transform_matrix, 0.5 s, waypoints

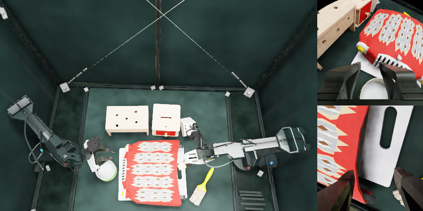R -51 -152 160, -6 42 -91, 21 -88 -42, 39. L -19 233 141, 25 -76 -60, -88 -44 20, 36. Camera -277 -6 1311, 41 0 -91, 2 -100 1
right matrix: 0.975 0.214 -0.060 -0.051 0.219 -0.880 0.421 -0.152 0.037 -0.423 -0.905 0.160; gripper: 0.039
left matrix: 0.414 -0.876 0.246 -0.019 -0.475 -0.439 -0.763 0.233 0.776 0.198 -0.598 0.141; gripper: 0.036

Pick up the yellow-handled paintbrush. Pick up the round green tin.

right matrix: 0.759 -0.448 -0.473 -0.089 -0.347 -0.892 0.289 -0.235 -0.551 -0.055 -0.833 0.057
left matrix: 0.639 -0.326 0.697 -0.051 -0.218 -0.945 -0.243 0.294 0.738 0.003 -0.675 0.100; gripper: 0.037
